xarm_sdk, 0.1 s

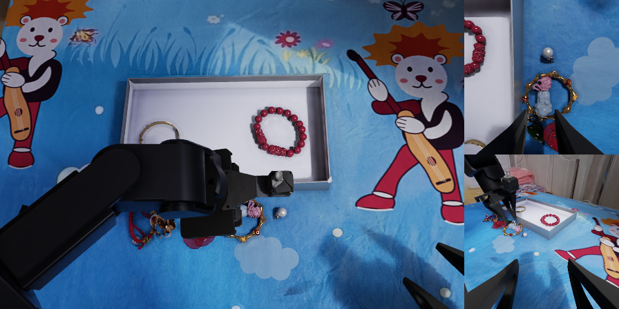R 428 -245 97, 69 70 -18, 71 -70 0, 55. L 515 -9 42, 18 -25 -95, -98 -10 -16, 30. Camera 292 -60 681, 42 7 -90, 6 -100 -5
right.set_servo_cartesian([428.3, -245.0, 96.7, 178.5, -79.9, 46.6])
right.set_gripper_position(470)
left.set_servo_cartesian([515.2, -8.9, 42.0, -170.6, -15.2, -86.7])
left.set_gripper_position(259)

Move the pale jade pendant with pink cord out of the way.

right.set_gripper_position(482)
left.set_servo_cartesian([514.2, -8.9, 39.5, -171.2, -15.0, -86.3])
left.set_gripper_position(263)
